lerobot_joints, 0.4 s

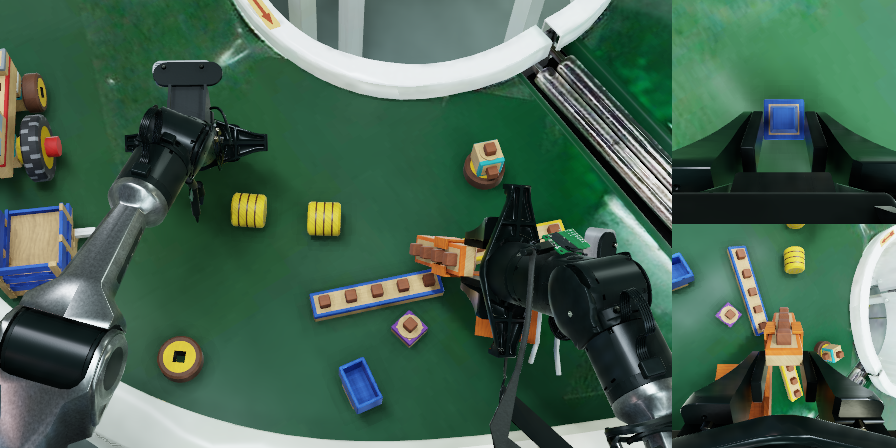R joints 27 103 -91 14 52 102, 397 -45 167, 41 38 -83, 87 9 48, 31. L joints -5 125 -100 12 44 -23, 543 295 49, 49 10 -86, 20 -98 0, 30. Camera 10 22 1019, 42 9 -90, 20 -98 0
{"right_j1.pos": 27.0, "right_j2.pos": 103.1, "right_j3.pos": -91.4, "right_j4.pos": 13.6, "right_j5.pos": 52.1, "right_j6.pos": 101.9, "right_grip.pos": 44, "left_j1.pos": -5.0, "left_j2.pos": 124.9, "left_j3.pos": -100.3, "left_j4.pos": 12.1, "left_j5.pos": 44.1, "left_j6.pos": -22.5, "left_grip.pos": 43}

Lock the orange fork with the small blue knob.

{"right_j1.pos": 27.0, "right_j2.pos": 103.1, "right_j3.pos": -91.4, "right_j4.pos": 13.6, "right_j5.pos": 52.1, "right_j6.pos": 101.9, "right_grip.pos": 0, "left_j1.pos": -5.2, "left_j2.pos": 124.2, "left_j3.pos": -100.6, "left_j4.pos": 11.9, "left_j5.pos": 44.8, "left_j6.pos": -22.8, "left_grip.pos": 0}
